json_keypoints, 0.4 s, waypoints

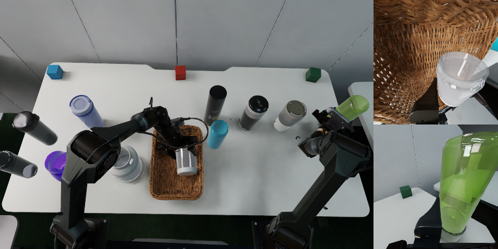R 433 -635 111, 64 -76 -11, -76 -65 0, 71. L 275 -8 72, -29 -44 -85, 3 -89 45, 80. Camera 5 1 923, 42 -2 -91, 1 -100 2
{"right": {"points": [355.9, -544.7, 124.0, 467.9, -606.0, 110.6, 398.5, -665.0, 110.6]}, "left": {"points": [310.4, 45.0, 173.8, 276.6, -52.1, 94.3, 273.9, 36.9, 49.4]}}

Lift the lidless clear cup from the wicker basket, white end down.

{"right": {"points": [355.8, -544.8, 124.0, 452.2, -619.4, 110.6, 413.8, -652.0, 110.6]}, "left": {"points": [300.8, 59.9, 237.6, 290.1, -16.5, 141.1, 296.0, 36.3, 116.4]}}
